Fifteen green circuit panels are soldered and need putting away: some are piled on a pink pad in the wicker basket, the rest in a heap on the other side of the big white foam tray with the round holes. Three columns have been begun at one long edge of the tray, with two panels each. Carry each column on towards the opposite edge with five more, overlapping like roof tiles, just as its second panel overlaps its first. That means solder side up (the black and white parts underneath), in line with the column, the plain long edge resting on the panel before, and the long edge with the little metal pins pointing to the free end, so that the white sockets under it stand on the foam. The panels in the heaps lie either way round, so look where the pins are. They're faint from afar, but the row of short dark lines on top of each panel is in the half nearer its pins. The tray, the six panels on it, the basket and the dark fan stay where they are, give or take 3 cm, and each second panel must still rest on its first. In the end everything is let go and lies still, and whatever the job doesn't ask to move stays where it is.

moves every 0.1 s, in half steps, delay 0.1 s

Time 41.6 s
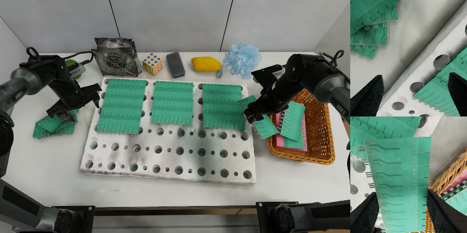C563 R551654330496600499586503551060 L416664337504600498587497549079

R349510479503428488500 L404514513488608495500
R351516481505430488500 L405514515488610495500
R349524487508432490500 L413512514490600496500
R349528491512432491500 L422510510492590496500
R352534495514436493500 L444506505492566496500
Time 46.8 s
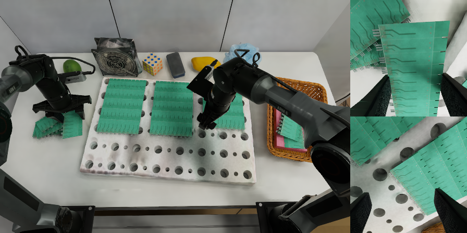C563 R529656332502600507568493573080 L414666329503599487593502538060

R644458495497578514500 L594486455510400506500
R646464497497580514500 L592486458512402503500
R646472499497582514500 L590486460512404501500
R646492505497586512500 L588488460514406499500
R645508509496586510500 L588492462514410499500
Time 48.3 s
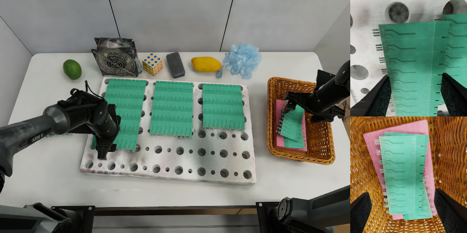C563 R595661336498600505593503464080 L447667314503600507503493600060

R496502502 L500494502
R496502502
R496500502
hold
hold
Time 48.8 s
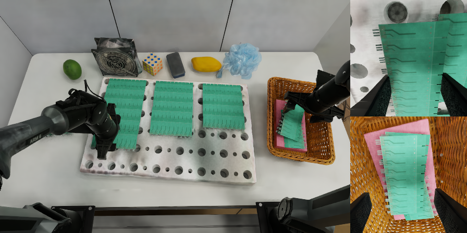C563 R595661336497600505593504462080 L447666314503600508503492600060

hold
hold
R502522502496498500500 L498504510
R502542502494498502500 L497508518504500500500
R502550502494498502500 L497514526
R500546502 L497520530504500500500
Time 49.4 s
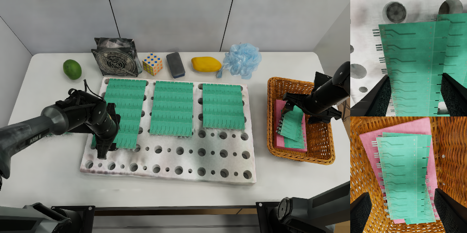C563 R595665336496600503592505462080 L447667315503600509502491600060

R500534500 L497524526
R498524500 L497522520
R498512500 L497516514
R498506500 L498512510
L498512508
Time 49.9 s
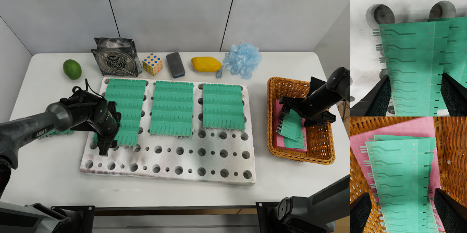C563 R595671336496600502592505461080 L447670318504599510502490599060

L498510506
R498502498498496500492 L498510504
R498502498498498500492 L498510504
R498500498500498502491 L498510504
R498498498500498500495 L496510502
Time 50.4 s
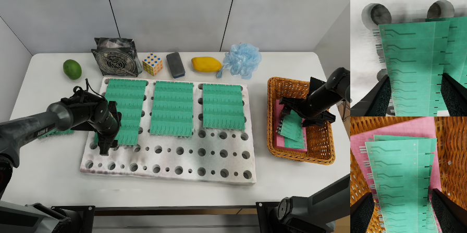C563 R595671336496600502592505462072 L447670319504599511502489599060

R498500498500498500484 L496508502
R500500500500500500486 L496508502
R500498500500500500493 L498508502
L498506502
L498504502500500500521
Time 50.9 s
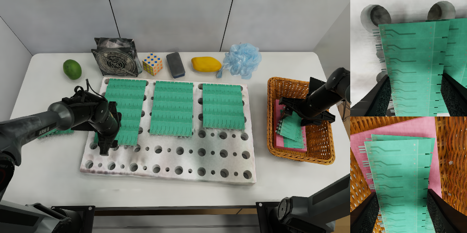C563 R595671336495600502593505462060 L447671319503599510502490599060

L500502502502500500521
R500488498500500500506 L500486500502502500513
R500478496 L498474498500504500500
R492454496502488498500 L482456503498524500500
R486434497504478496500 L468440510496542500500
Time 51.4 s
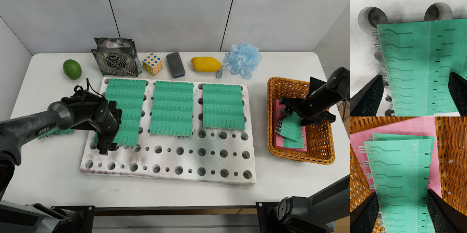C563 R594670336495600502593505463060 L446670319503599511505489599080

R464416498506456492500 L451446516494564500500
R444410495506436490500 L445458519494574500500
R419426490503418486500 L437476521494584500500
R405446484501410484500 L435486523494586498500
R395468483499406482500 L433498523494588498500
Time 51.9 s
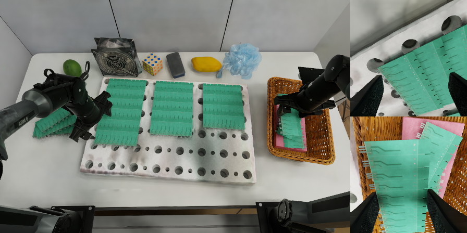C563 R582656335499600503600501500060 L434662324505600506549492587080

R393482477497404480500 L433506523494590496500
R395496471495404480500 L431510523494590496500
R396502469495404480500 L429512523496592494500
R396510469497404482500 L427512523496592492500
R396516469499404482500 L425512524496594490500
